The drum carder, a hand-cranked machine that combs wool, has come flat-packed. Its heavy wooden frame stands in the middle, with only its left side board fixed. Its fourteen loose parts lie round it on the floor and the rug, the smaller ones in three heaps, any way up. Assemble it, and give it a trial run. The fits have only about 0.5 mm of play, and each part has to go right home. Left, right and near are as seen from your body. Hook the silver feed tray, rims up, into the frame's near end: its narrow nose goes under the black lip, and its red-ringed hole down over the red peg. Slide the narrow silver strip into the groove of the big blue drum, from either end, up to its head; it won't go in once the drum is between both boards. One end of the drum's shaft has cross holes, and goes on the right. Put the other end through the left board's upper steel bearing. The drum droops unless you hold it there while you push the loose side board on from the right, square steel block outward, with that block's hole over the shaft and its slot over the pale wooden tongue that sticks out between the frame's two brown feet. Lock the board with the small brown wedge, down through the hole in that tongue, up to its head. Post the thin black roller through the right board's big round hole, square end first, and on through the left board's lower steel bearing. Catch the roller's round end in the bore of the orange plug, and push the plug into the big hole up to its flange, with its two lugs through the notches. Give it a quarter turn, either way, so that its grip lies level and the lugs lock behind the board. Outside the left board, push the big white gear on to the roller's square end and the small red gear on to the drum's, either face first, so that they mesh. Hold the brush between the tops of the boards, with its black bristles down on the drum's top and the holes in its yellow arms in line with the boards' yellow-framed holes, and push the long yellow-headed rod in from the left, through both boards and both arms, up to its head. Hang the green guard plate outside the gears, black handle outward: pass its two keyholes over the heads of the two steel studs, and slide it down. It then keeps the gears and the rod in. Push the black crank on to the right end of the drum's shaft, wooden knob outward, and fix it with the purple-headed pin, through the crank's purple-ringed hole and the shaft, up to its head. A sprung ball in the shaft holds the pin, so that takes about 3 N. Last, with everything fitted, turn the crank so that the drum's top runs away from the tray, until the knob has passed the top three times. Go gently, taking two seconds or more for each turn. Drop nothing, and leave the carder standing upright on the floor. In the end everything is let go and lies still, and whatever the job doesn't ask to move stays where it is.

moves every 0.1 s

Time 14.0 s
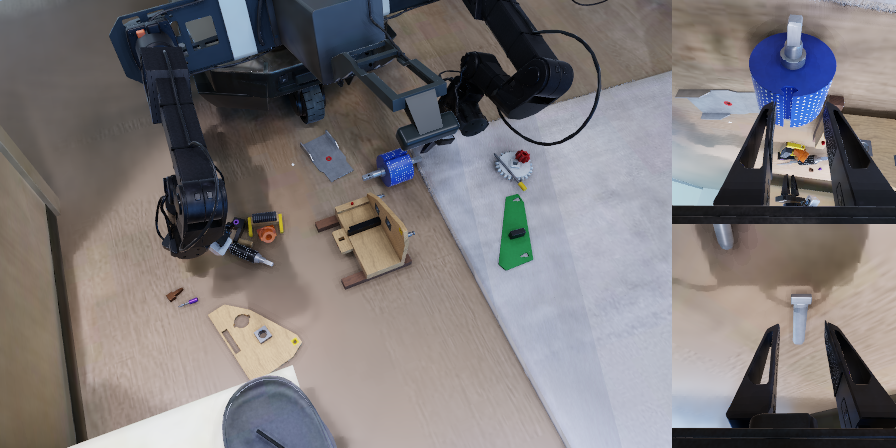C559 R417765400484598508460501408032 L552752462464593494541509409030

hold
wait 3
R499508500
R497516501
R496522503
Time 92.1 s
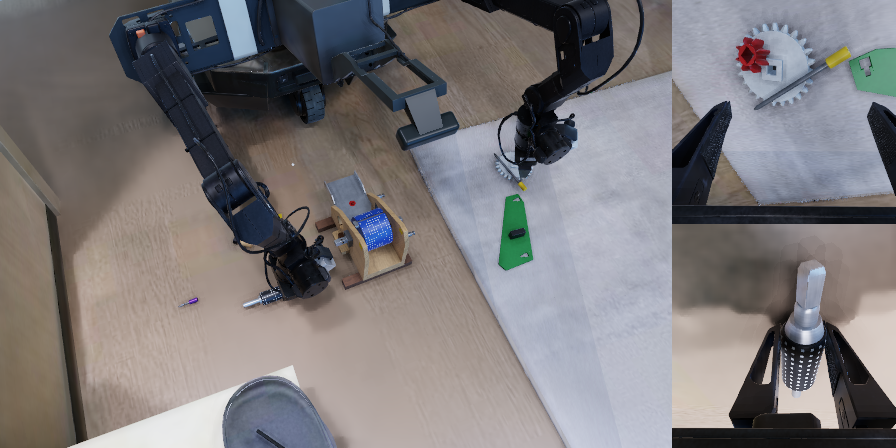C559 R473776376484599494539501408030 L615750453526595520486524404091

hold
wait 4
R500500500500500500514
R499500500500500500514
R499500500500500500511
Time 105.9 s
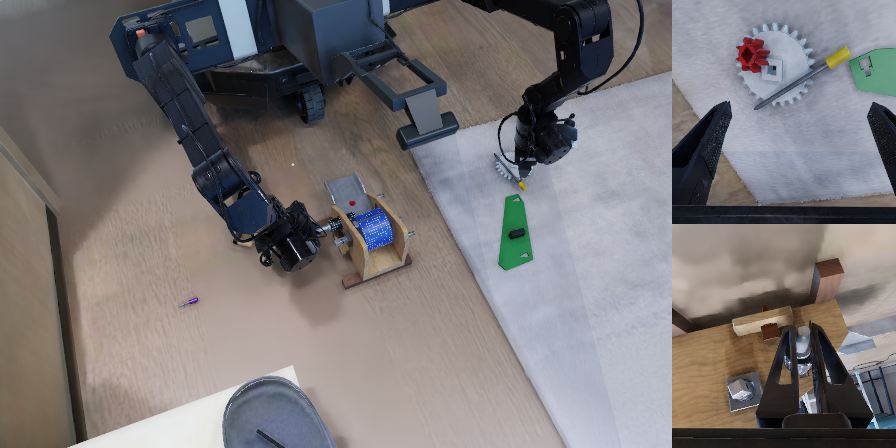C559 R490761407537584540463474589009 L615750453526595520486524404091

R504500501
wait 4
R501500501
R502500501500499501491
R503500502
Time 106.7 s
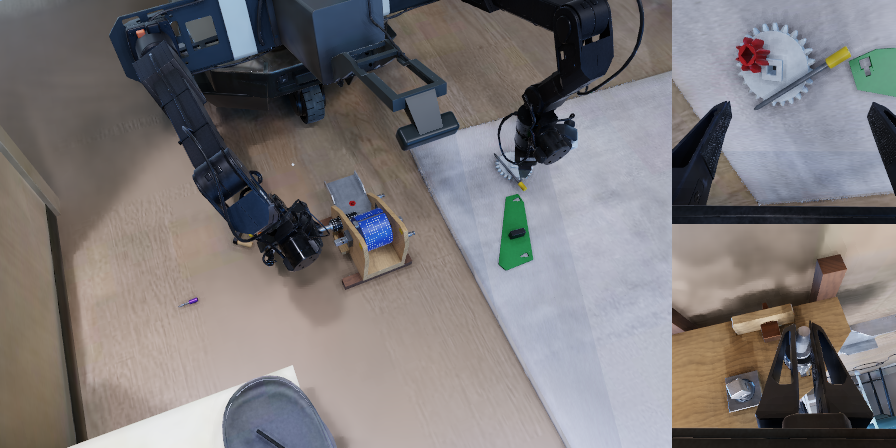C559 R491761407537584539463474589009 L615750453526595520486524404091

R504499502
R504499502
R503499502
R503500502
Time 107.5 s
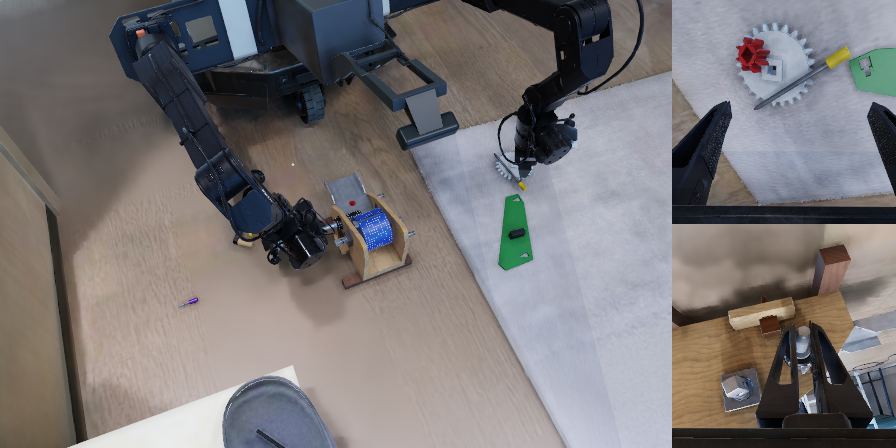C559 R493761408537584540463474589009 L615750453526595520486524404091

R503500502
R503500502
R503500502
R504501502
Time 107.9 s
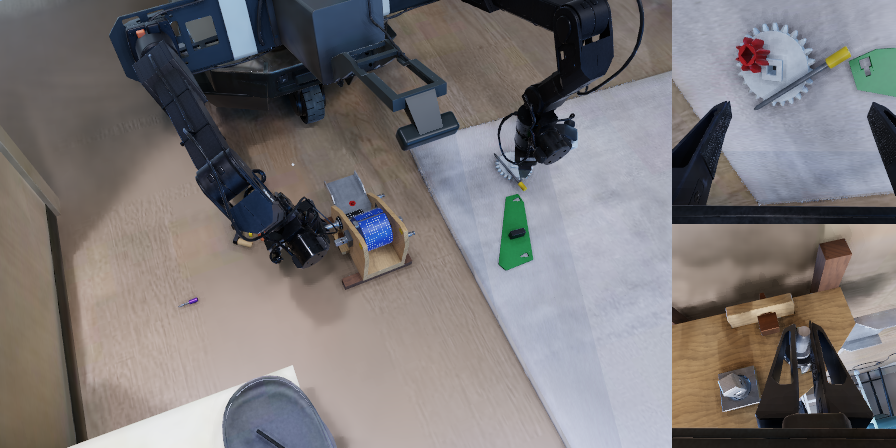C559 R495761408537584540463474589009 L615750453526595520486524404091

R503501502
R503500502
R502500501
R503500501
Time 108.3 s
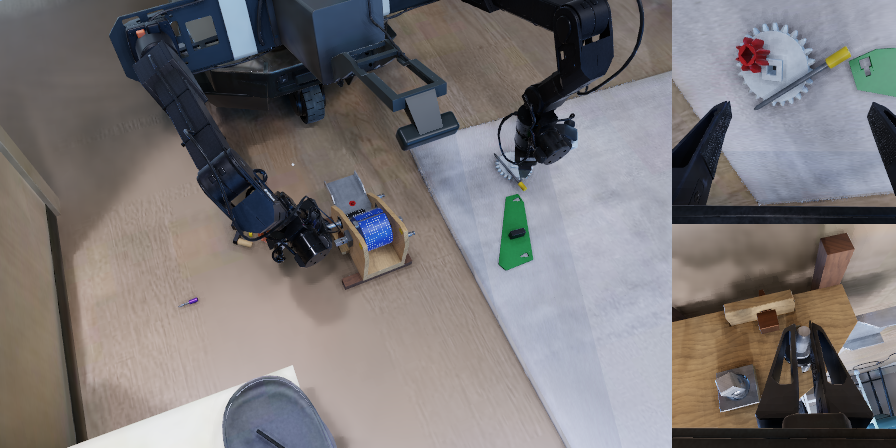C559 R496761409537584540463474589009 L615750453526595520486524404091

R503501501
R503501502
R503501502
R503500502
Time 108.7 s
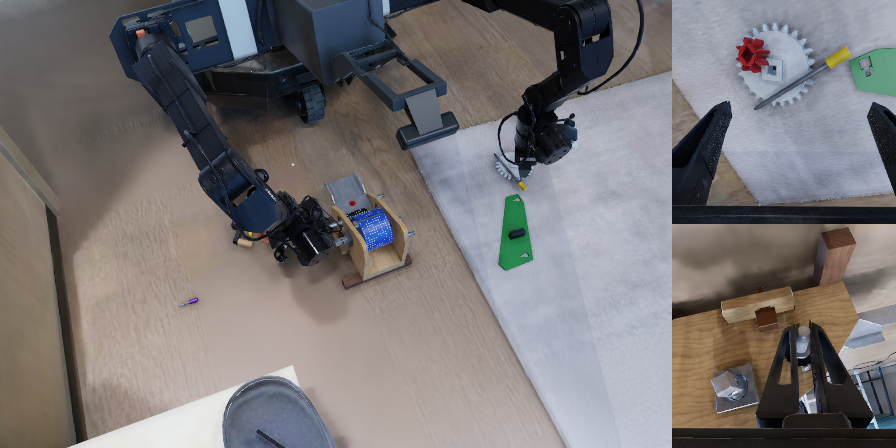C559 R497761410537584540463474589009 L615750453526595520486524404091

R503500502
R502501501
R503501501
R503501502
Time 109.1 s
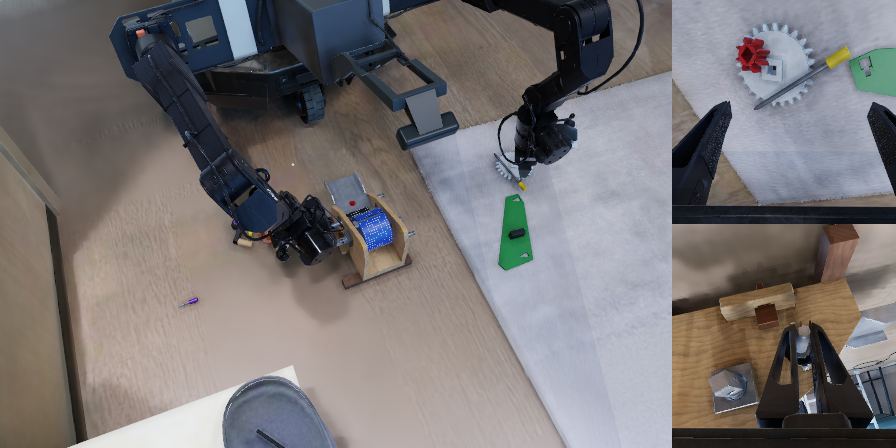C559 R498761410537584540463474589009 L615750453526595520486524404091

R503500502
R503500502
R503501501
R503501501
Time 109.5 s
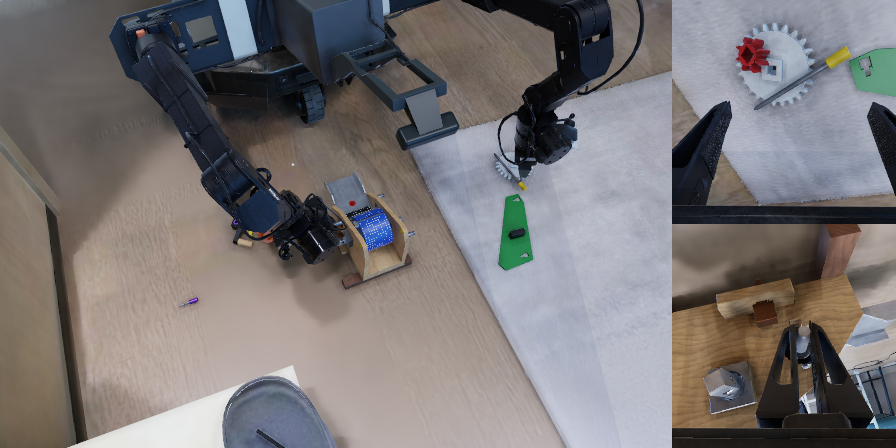C559 R499761411537584540463474589009 L615750453526595520486524404091

R503501501
R503501501
R503501502
R503501501
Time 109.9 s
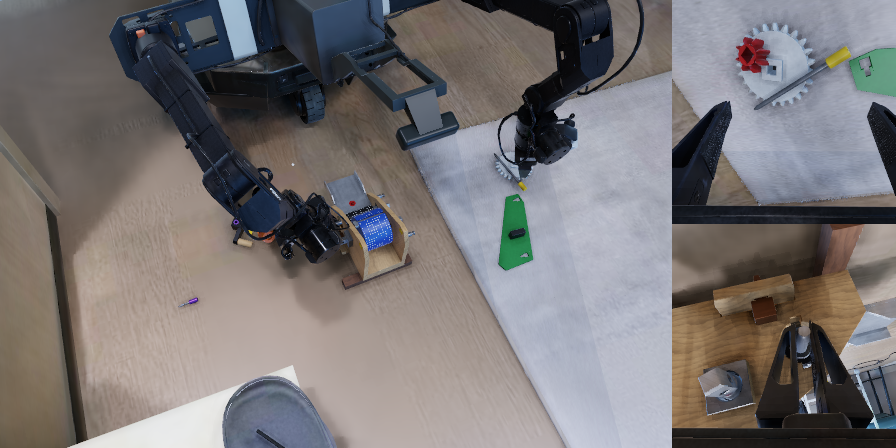C559 R500761411537584540463474589009 L615750453526595520486524404091

hold
hold
hold
hold
R500500500500500500529
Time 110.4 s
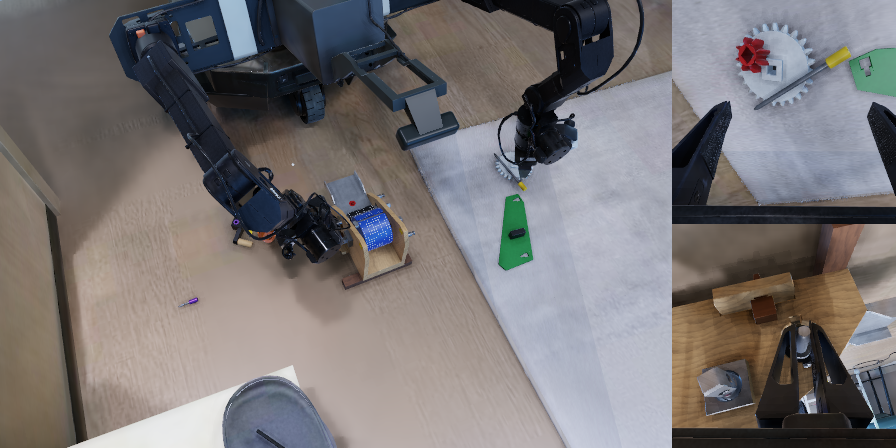C559 R501761411537584540463474589012 L615750453526595520486524404091

R500500500500500500529
R500500501501500500523
R500500500501500500505
hold
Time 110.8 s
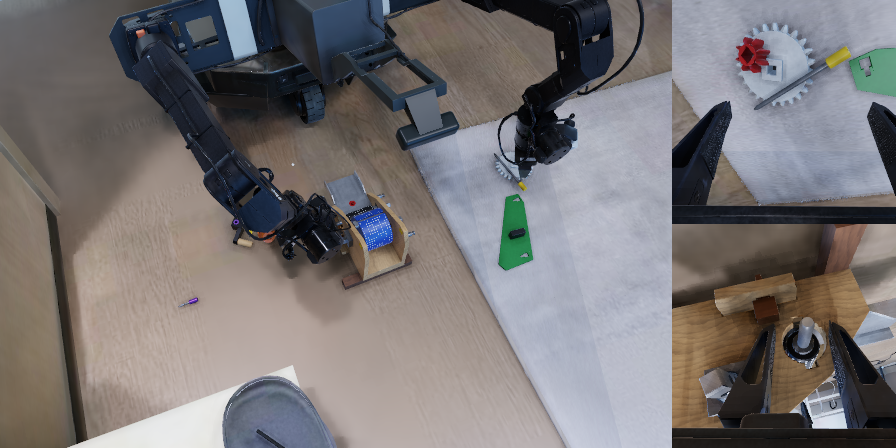C559 R501761411537584540463474589038 L615750453526595520486524404091

hold
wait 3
R496492496
R493485493
R487479489498496499500
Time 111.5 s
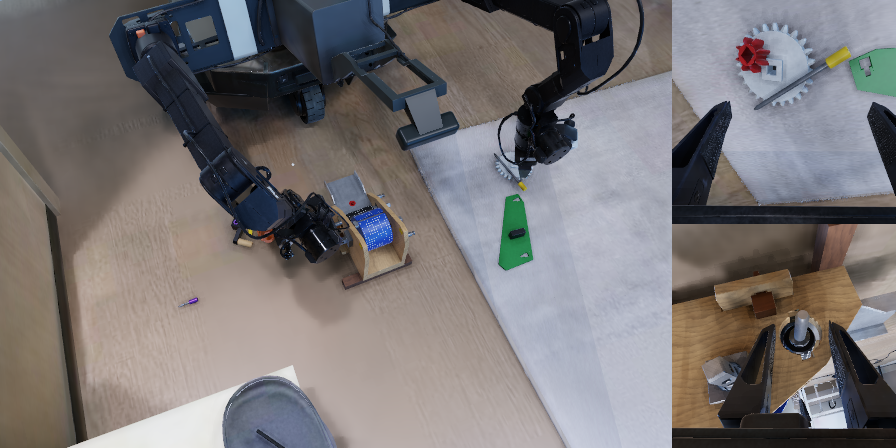C559 R499758410536584541462473588038 L615750453526595520486524404091

R482477487496493499500
R472479491494483498500
R465482495491474496500
R462485498489472492500
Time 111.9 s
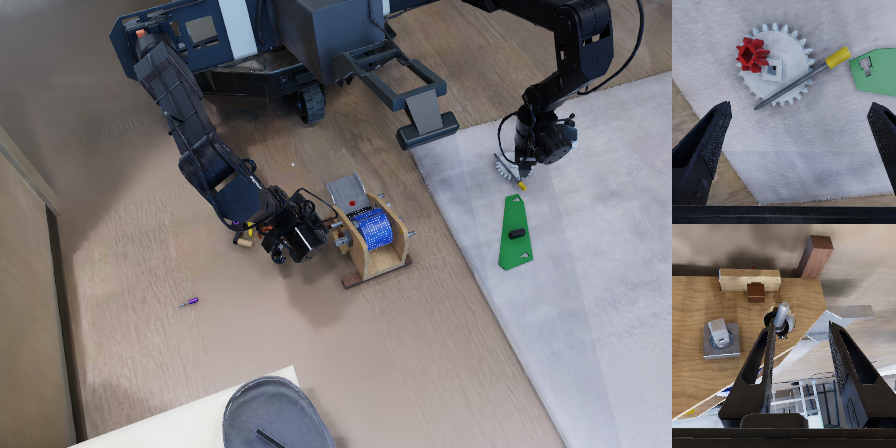C559 R489751407530586541437486576038 L615750453526595520486524404091

R461486499489472488500
R464486500487473484500
R467487500486476481500
R472487501485478478500
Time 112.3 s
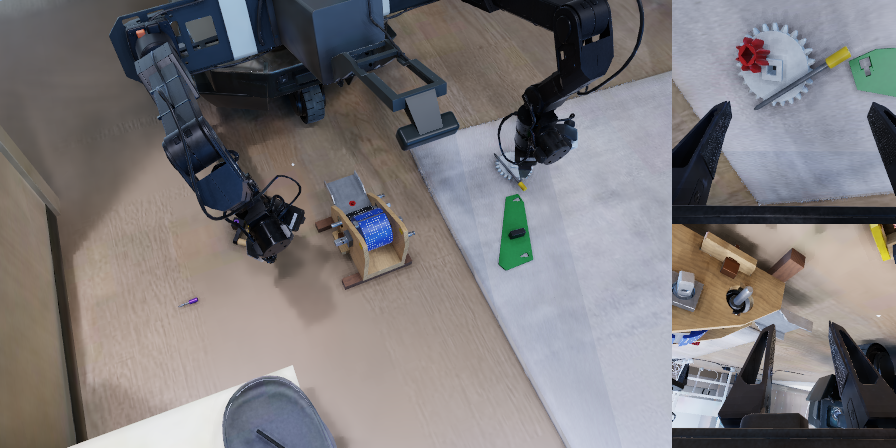C559 R477746407538584537413519546038 L615750453526595520486524404091

R475488500483479477500
R479491499482480477500
R481495499481480478500
R482503498481480479500
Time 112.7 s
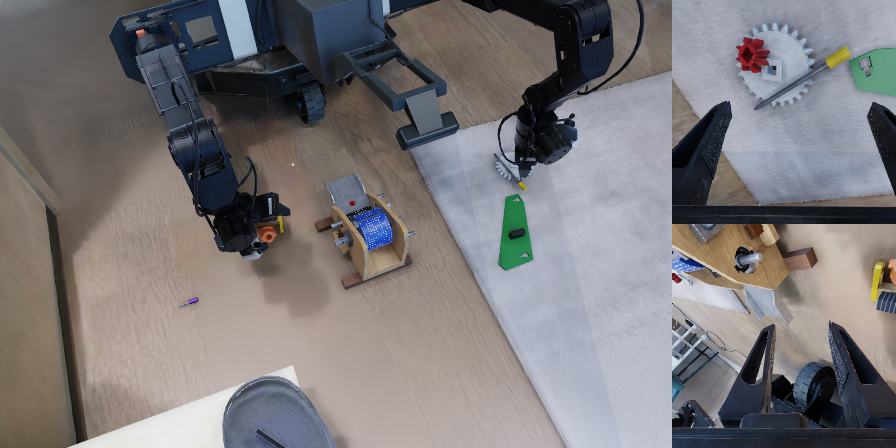C559 R471742405558576530419558509038 L615750453526595520486524404091

R482510499482479480500
R479522498481478481500
R477531496480478482500
R474539498482481486500
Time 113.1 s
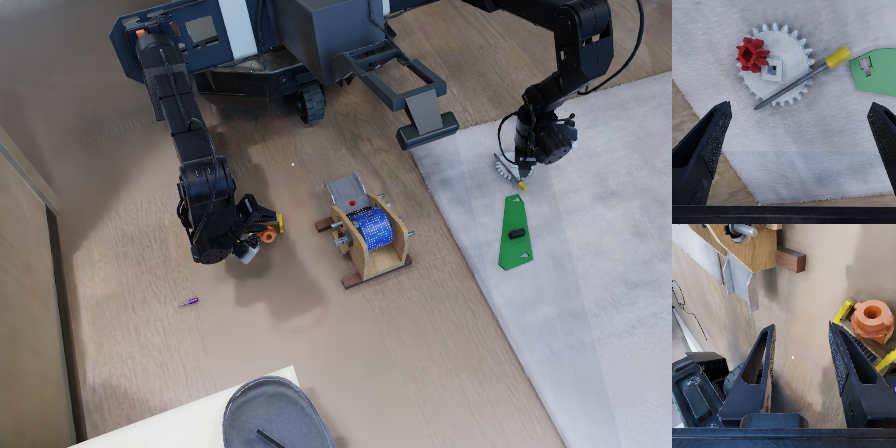C559 R464750404568566531442575468038 L615750453526595520486524404091

R473541500485483489500
R475535502488487491500
R478529501490490493500
R483518501492493495500
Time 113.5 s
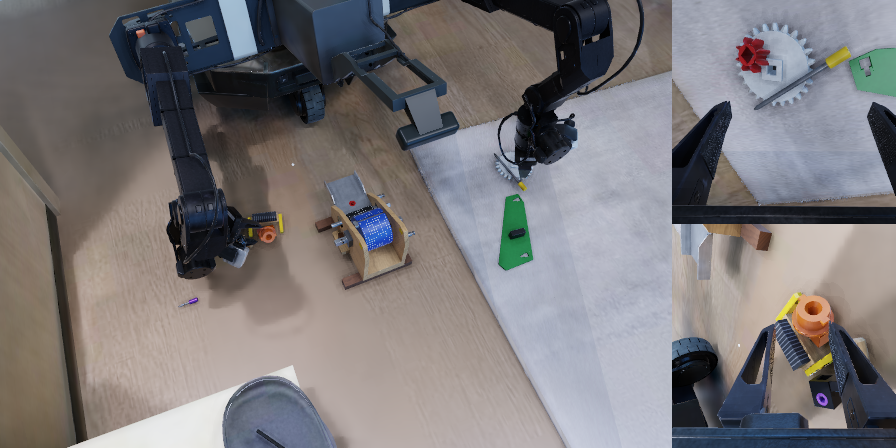C559 R456762405571563532460574446038 L615750453526595520486524404091

R488510500494495496500
R494503500496497498500
R497501500
hold
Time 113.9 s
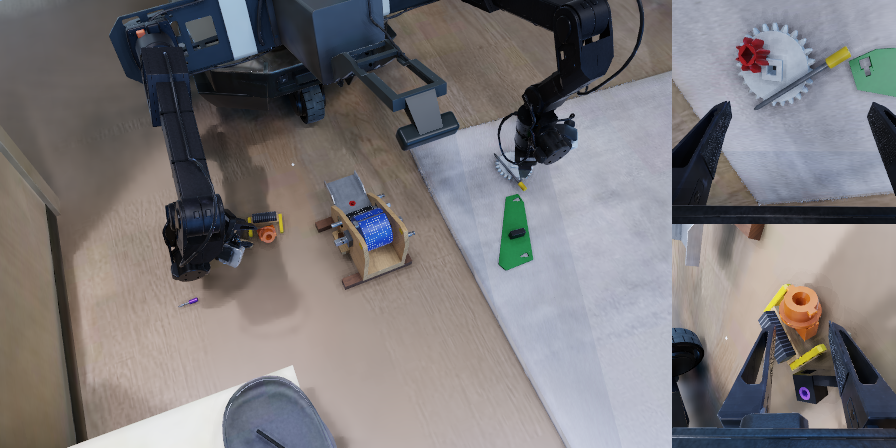C559 R454764405571562532464572441038 L615750453526595520486524404091

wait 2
R504505502
R509509505499501501500
R514513508
R517513510
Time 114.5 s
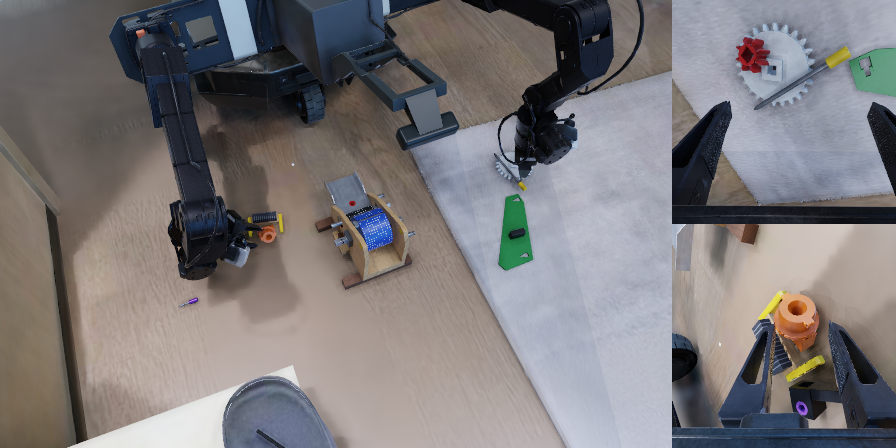C559 R457767406571563531463571440038 L615750453526595520486524404091

R516512509
R515511506
R511509504
R509507503
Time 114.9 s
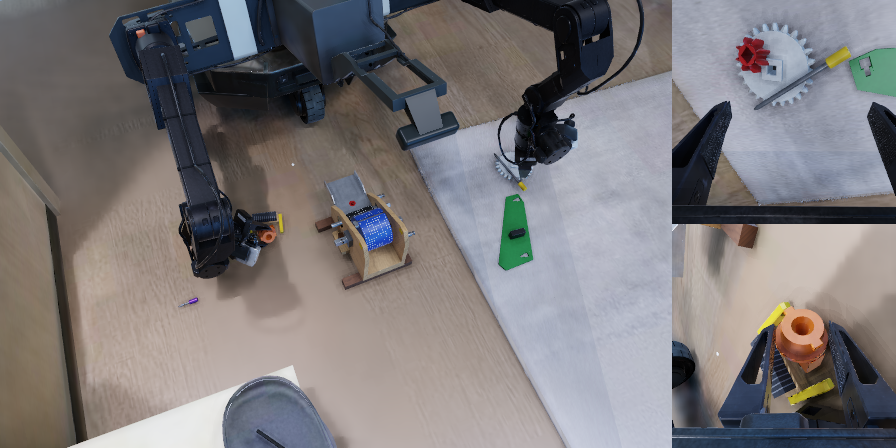C559 R461771409571563531463571441038 L615750453526595520486524404091

R505504501
R503501500
hold
hold
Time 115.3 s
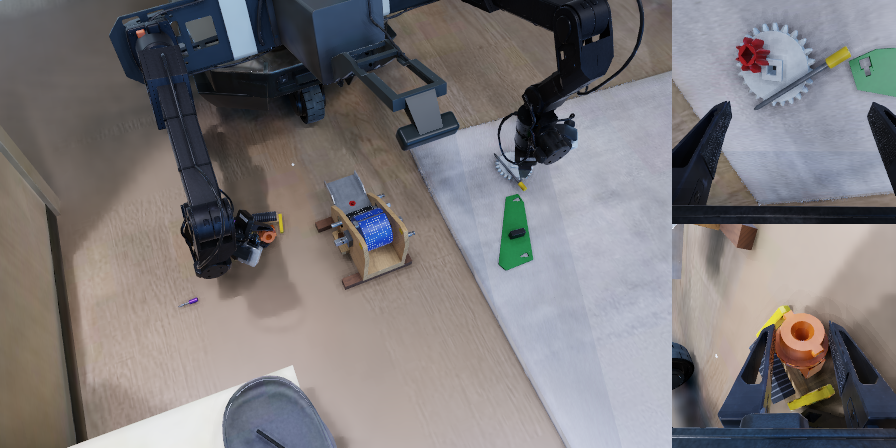C559 R462772409571563531463571441038 L615750453526595520486524404091

R501500500500501500480
R501500500500501500480
R500501501499500501488
R500501501499500501488
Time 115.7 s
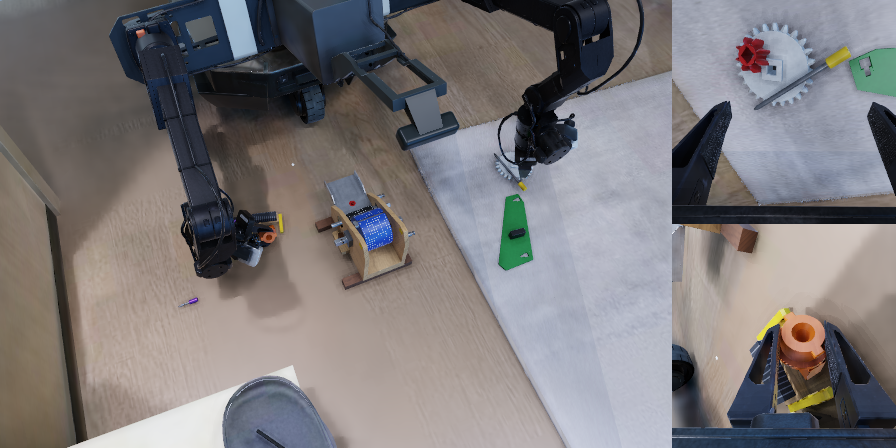C559 R462771409572563530463571440031 L615750453526595520486524404091

R500501500500500501488
hold
hold
hold
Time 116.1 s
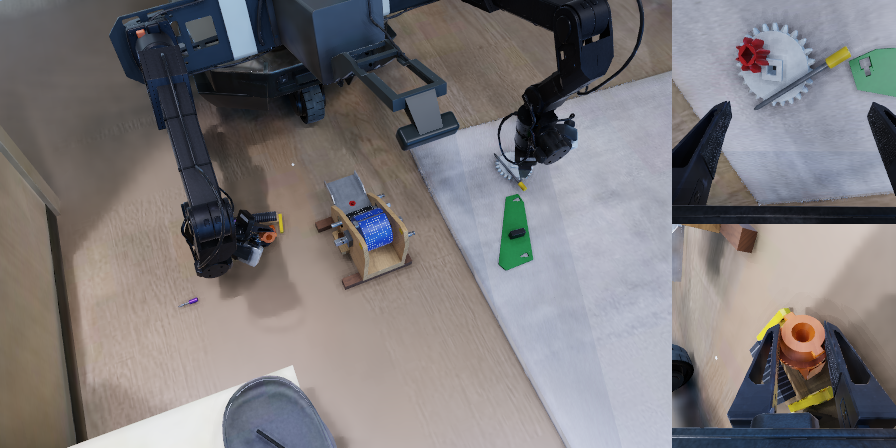C559 R462771409572563530463571440031 L615750453526595520486524404091

hold
R500492499
R500483498499500499490
R498474496503503502490
R498470494506506505490
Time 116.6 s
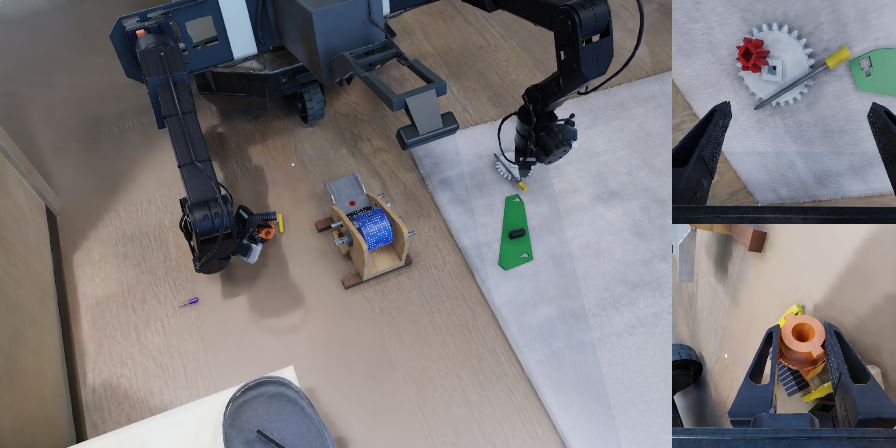C559 R462766409570565530459571444031 L615750453526595520486524404091

R495477490513514512490
R494485488518520517490
R493488485520523519490
R494487483520524518490
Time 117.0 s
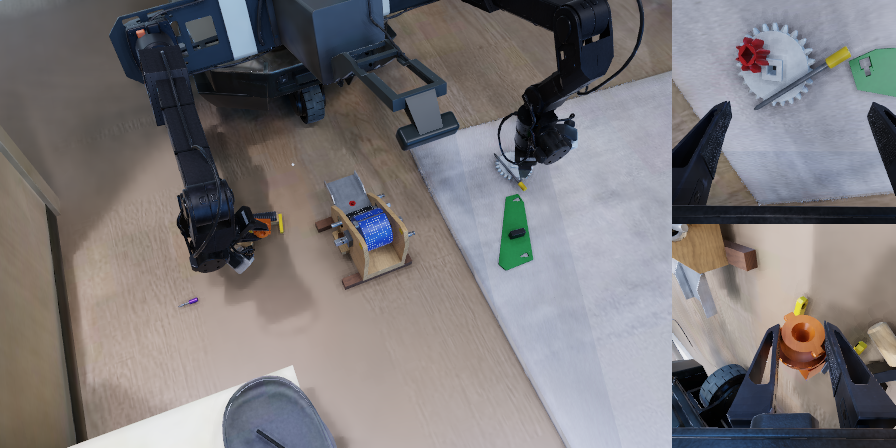C559 R459761405561573530429568480031 L615750453526595520486524404091

R494483481519525518490
R495481481519525518490
R498478480518524517490
R500478480518524516490
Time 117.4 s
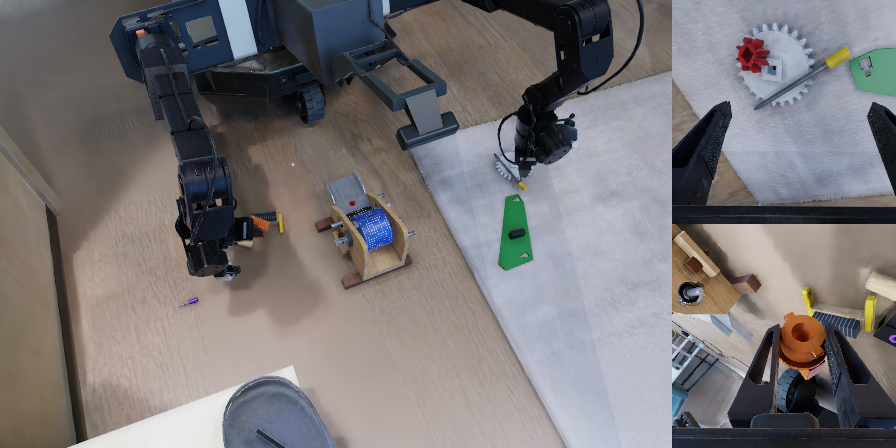C559 R456755400551580533414544526031 L615750453526595520486524404091

R503483480518523515490
R505489480518522516490
R507501481518521517490
R508510481518521518490
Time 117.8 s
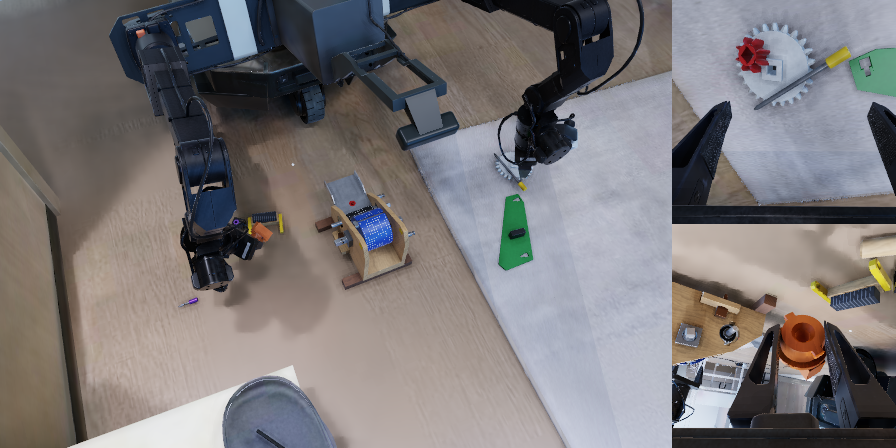C559 R457753394540582540421509561031 L615750453526595520486524404091

R510520483517520518490
R509527487517519519490
R509530491515517518490
R508529493513516518490
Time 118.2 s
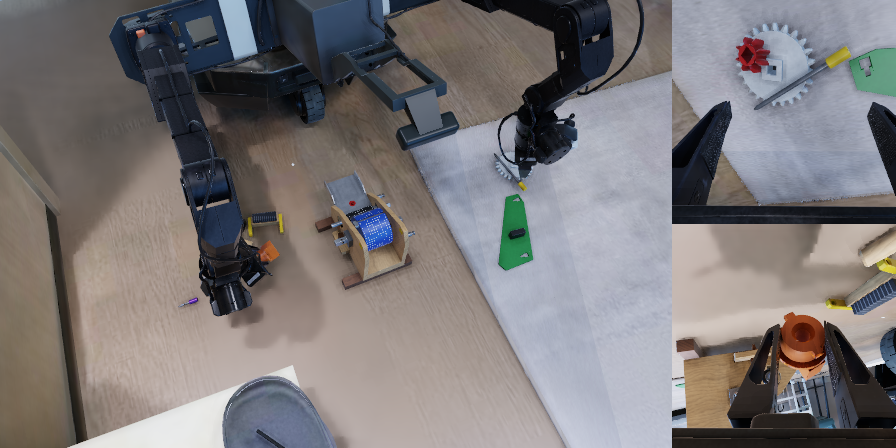C559 R459763390528582550443472577031 L615750453526595520486524404091

R507523495510513516490
R507518496507511513490
R506509497505508508490
R504503497503506506490
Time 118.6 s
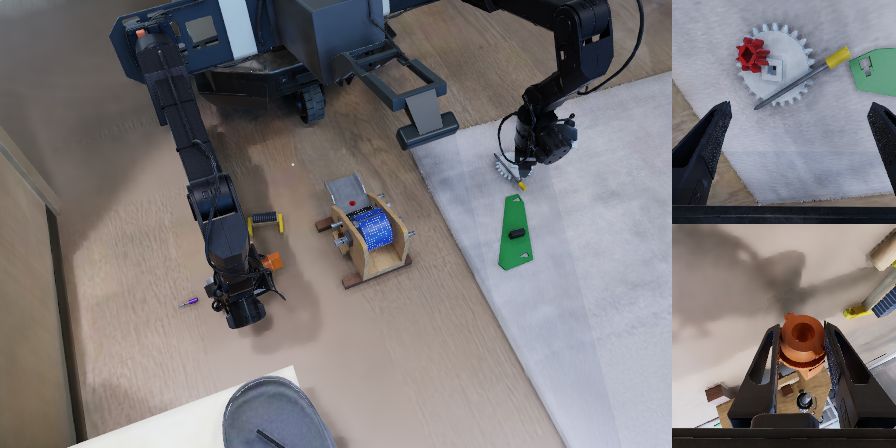C559 R460769389519581555461455580031 L615750453526595520486524404091

R503500497502504503490
R503499498
R502500499
hold
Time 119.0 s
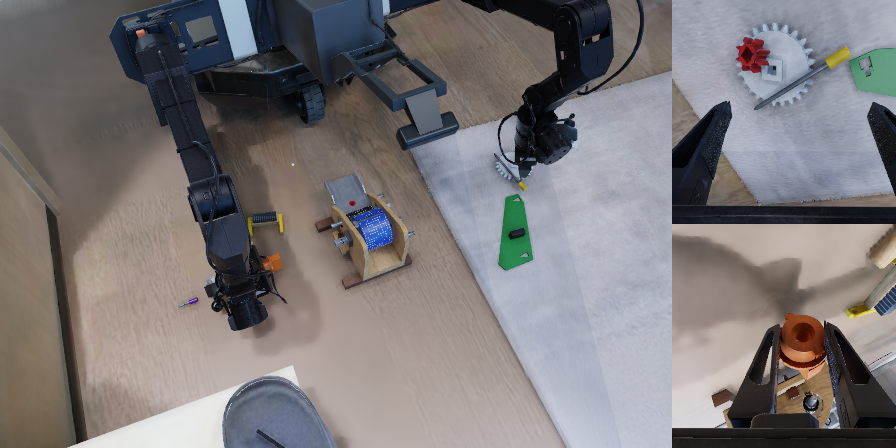C559 R460770388518581555463454580031 L615750453526595520486524404091

R502499499
R502499499
hold
hold
hold
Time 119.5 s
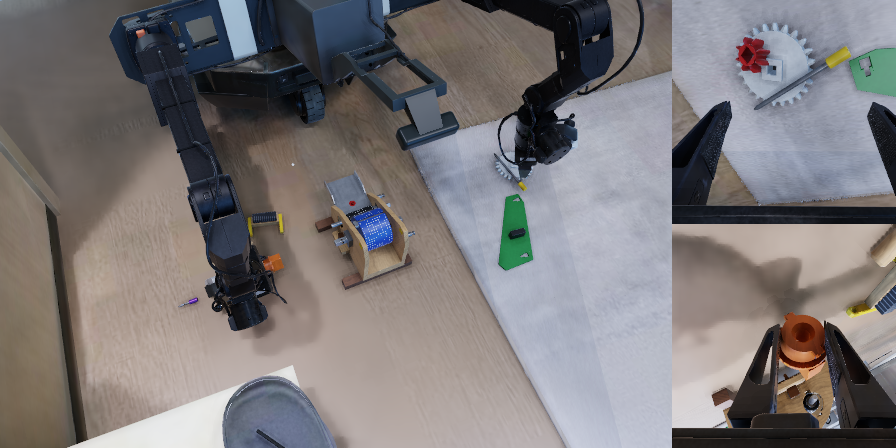C559 R460770388519581556463454580031 L615750453526595520486524404091

hold
hold
R500503500500499499490
R500507500
R500509501
